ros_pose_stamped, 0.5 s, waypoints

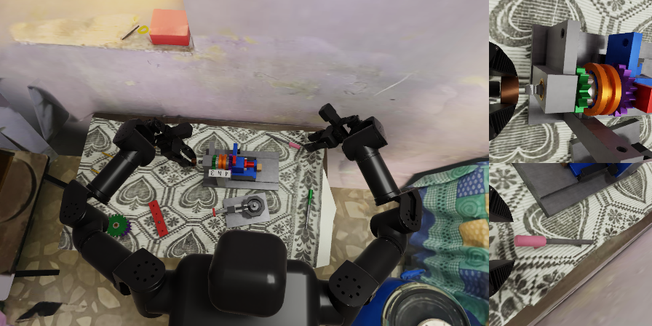R 552 -225 92, 6 56 -82, 85 -46 -25, 41. L 446 234 89, -18 -51 -84, -98 -1 22, 30. Camera 68 15 1243, 32 1 -95, 6 -100 1
right_pose: {position: {x: 0.5523, y: -0.2248, z: 0.0919}, orientation: {x: -0.838, y: -0.458, z: -0.169, w: 0.244}}
right_gripper: {position: 0.0413}
left_pose: {position: {x: 0.4457, y: 0.2342, z: 0.0893}, orientation: {x: 0.702, y: -0.653, z: 0.112, w: 0.259}}
left_gripper: {position: 0.0297}

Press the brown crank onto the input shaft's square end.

right_pose: {position: {x: 0.5522, y: -0.2245, z: 0.0917}, orientation: {x: -0.838, y: -0.458, z: -0.170, w: 0.243}}
right_gripper: {position: 0.0402}
left_pose: {position: {x: 0.4467, y: 0.2238, z: 0.0895}, orientation: {x: 0.698, y: -0.664, z: 0.129, w: 0.234}}
left_gripper: {position: 0.0004}
